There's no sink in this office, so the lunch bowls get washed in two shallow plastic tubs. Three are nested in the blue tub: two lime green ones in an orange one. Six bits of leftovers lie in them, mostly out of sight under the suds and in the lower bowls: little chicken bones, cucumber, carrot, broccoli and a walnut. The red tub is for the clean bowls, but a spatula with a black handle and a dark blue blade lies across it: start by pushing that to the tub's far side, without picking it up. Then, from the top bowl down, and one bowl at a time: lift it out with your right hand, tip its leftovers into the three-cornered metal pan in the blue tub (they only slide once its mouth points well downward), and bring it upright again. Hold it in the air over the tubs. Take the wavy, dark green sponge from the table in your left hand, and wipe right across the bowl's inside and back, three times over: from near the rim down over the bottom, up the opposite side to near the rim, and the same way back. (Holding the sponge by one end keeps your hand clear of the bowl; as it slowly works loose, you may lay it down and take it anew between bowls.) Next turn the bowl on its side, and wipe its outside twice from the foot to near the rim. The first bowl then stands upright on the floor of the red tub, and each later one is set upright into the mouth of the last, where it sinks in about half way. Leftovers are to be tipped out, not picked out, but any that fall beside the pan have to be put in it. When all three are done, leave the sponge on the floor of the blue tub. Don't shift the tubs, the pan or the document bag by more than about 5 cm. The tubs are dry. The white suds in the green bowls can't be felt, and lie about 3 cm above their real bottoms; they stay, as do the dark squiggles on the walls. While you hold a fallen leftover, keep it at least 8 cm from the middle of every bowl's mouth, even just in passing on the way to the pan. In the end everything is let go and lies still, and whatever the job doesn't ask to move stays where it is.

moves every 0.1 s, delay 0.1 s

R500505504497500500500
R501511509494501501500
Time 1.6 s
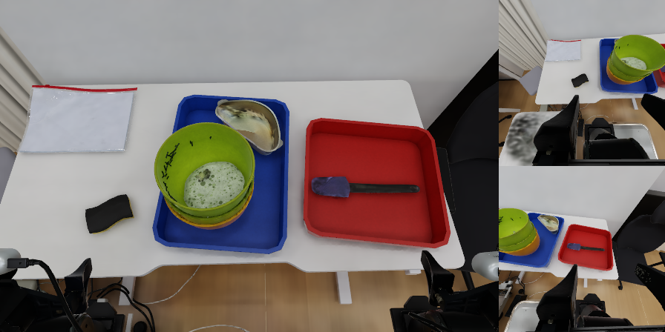C563 R581623279502563578599491505100 L423622272497571570600505498100

R501524519487502502500
R502534528481503502500
R503541535479504503492
R503544537478504503492
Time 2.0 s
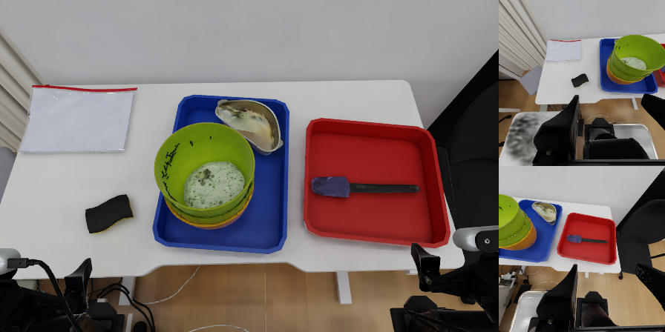C563 R581633284502576565600493504098 L423622272497571570600505498100

R503544537480504503490
R503544536481504502493
R504544536483504501490
R504544535484504501493
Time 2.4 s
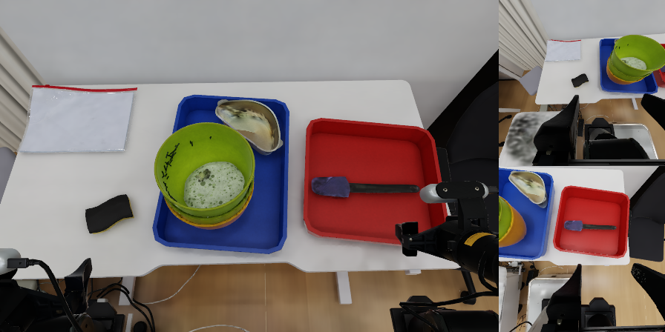C563 R582649294502590543600498501085 L423622272497571570600505498100

R504545536486504501491
R503544538487504501494
R503547542489504501494
R502550543489505501500
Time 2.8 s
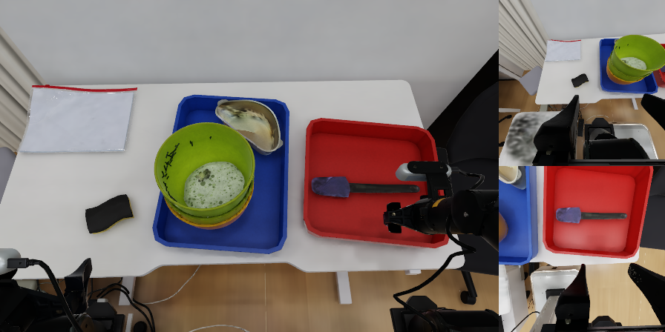C563 R583666303502598522600498496074 L423622272497571570600505498100

R502554546491505501500
R502557547492505501500
R502552542494505501500
R501545537496504501500
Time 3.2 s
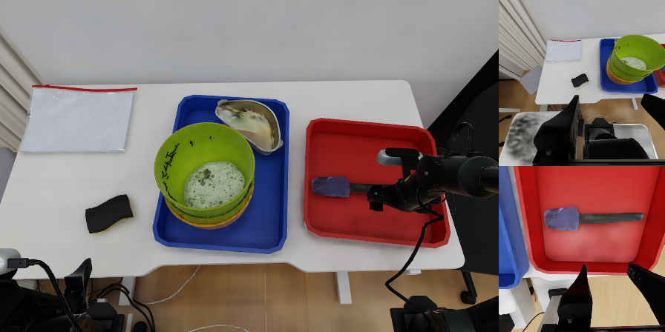C563 R583684316503600508600498492071 L423622272497571570600505498100

R501532527498503500500
R501522519
R500512511
R500506507
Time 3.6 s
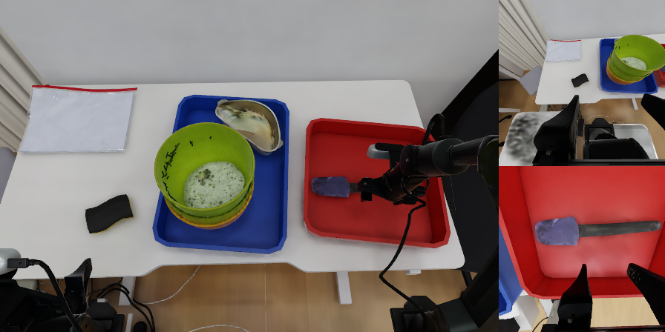C563 R583694324502600505599498488071 L423622272497571570600505498100

R500502504
R500501504
R500501504
R500501504
R500501503
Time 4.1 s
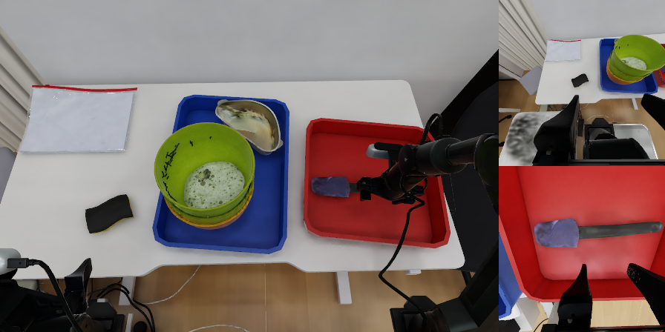C563 R583695324502600505599498488071 L423622272497571570600505498100

hold
hold
hold
hold
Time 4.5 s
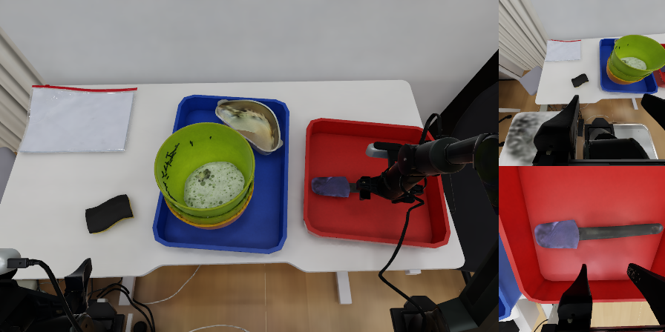C563 R583695325503600505599498488071 L423622272497571570600505498100

R501507501
R501513502
R502528503
R502539504
R502538508
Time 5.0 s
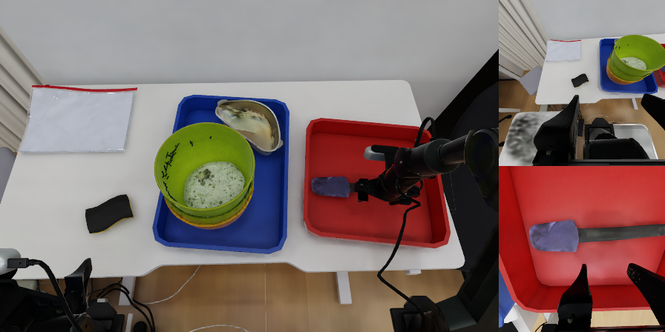C563 R584702325503600505599498488071 L423622272497571570600505498100

R502532511
R503518523
R505508532
R506501538
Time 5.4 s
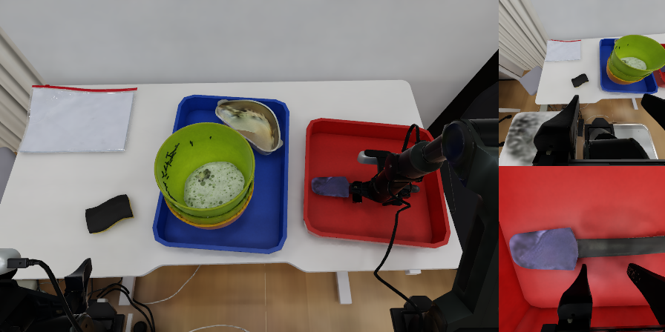C563 R584712331503600507599498489071 L423622272497571570600505498100

R507498537
R508498535497502501500
R508498535497501501500
R508498534
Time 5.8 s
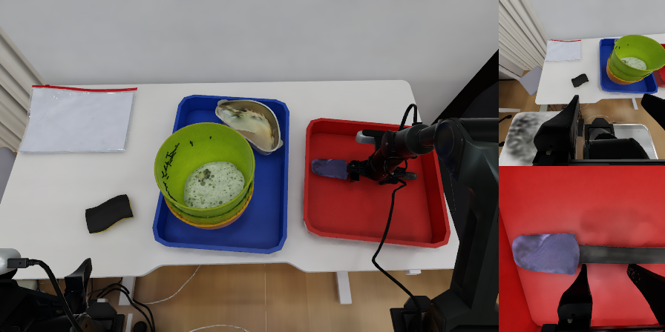C563 R585712346503600508599498488071 L423622272497571570600505498100

R508498534
R508498533
R508498532
R508498528
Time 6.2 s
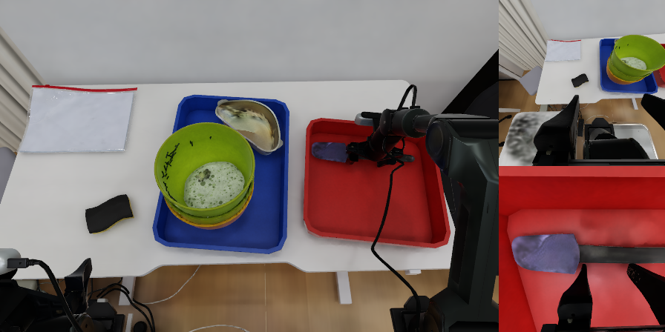C563 R586712360502600508599499488071 L423622272497571570600505498100

R507499523
R507499515
R506499509498500500500
R505496497
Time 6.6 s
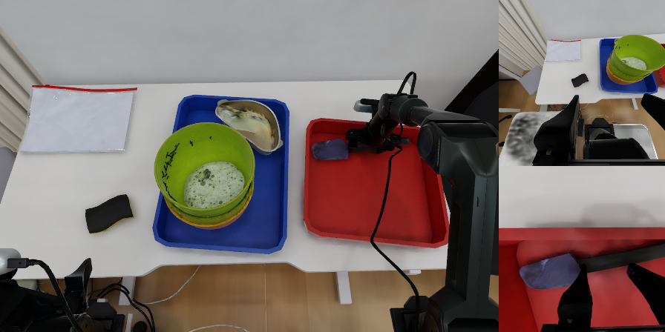C563 R587711369502600507599499488071 L423622272497571570600505498100

R504492489
R503477484
R503460485
R489450491501495502500
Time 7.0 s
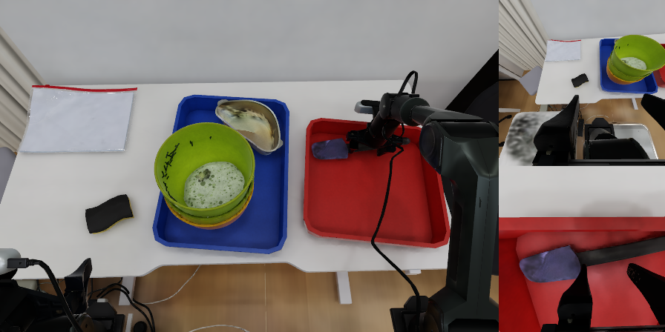C563 R587709366502600505599499488071 L423622272497571570600505498100

R475449494501489505500
R452449494501481509494
R434449493502475512494
R423450493504471514494
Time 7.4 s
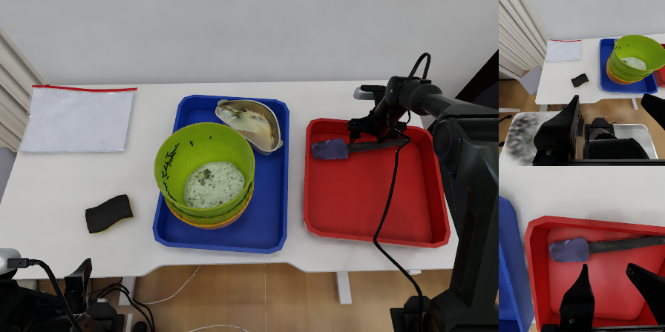C563 R579693367496599509600504501067 L423622272497571570600505498100

R421450493505470515500
R420451492506469515494
R422451493507469515495
R421450494510469516495
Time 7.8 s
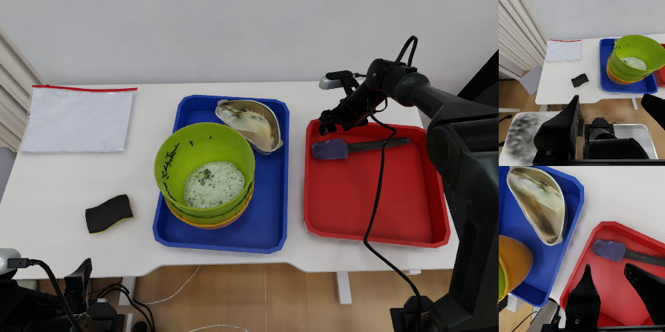C563 R552678367477597511592517535060 L423622272497571570600505498100

R420449494512469517500
R419450492513469517500
R418450491514469517500
R416454488515468516500
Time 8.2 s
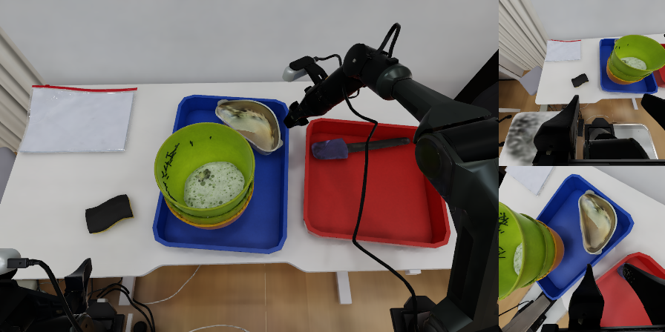C563 R521663367455588512567525570056 L423622272497571570600505498100

R416457485516468516500
R416466482518468514500
R417476479518469513500
R426484479516473510500
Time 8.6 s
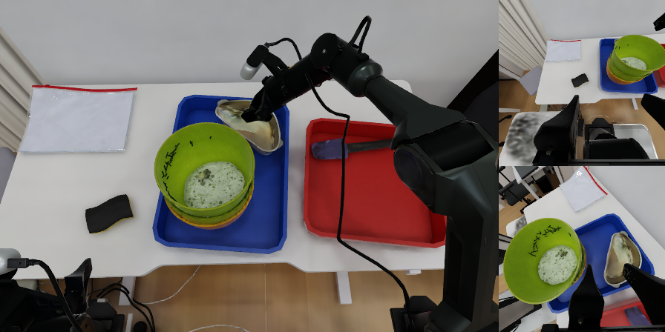C563 R492651363438578509534517592056 L423622272497571570600505498100

R436487482515477509500
R455490488512484507500
R471491494509490506500
R486493499505495504500
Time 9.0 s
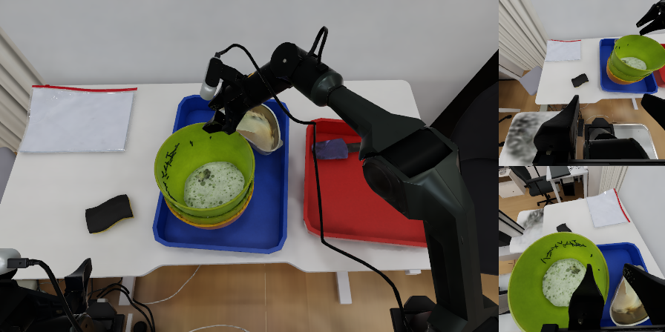C563 R474649357431573504513507599056 L423622272497571570600505498100

R494494501503498503500
R497494501
R498494500
R498495500
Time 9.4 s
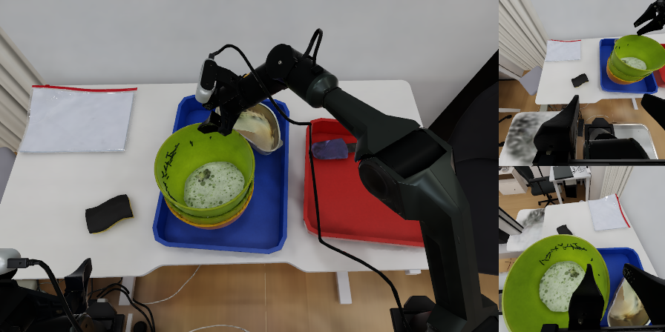C563 R472649358430571505510503599056 L423622272497571570600505498100

R498495499
R498495499
R499496500
R500497500
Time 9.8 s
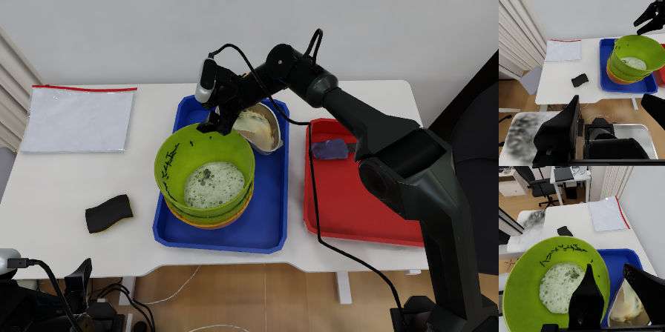C563 R472648358429571505510504599056 L423622272497571570600505498100

R500498500
R500498500
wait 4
R500506501499500501500
R500514501
R500530502
R502547503
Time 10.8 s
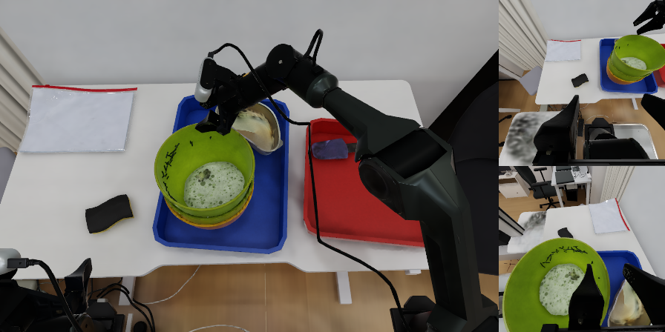C563 R471648357428569505509503600056 L423622272497571570600505498100

R503548502
R503540501
R503524502
R503513502
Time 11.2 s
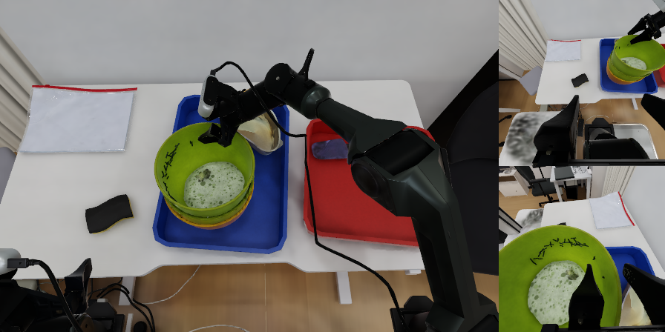C563 R471660358428569504509504599056 L423622272497571570600505498100

R503509501
R503509501
R503509501
R503509501
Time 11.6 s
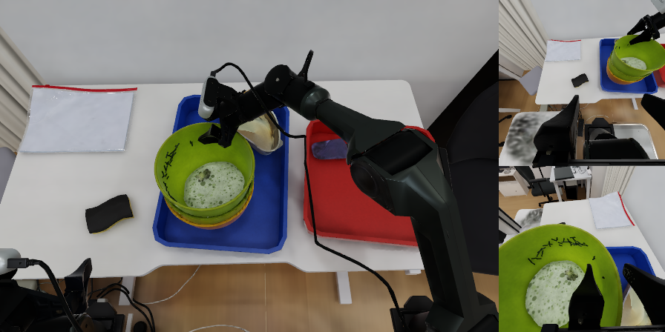C563 R471661358428569505509503599056 L423622272497571570600505498100

R503508501
R502505500
R502503500
hold
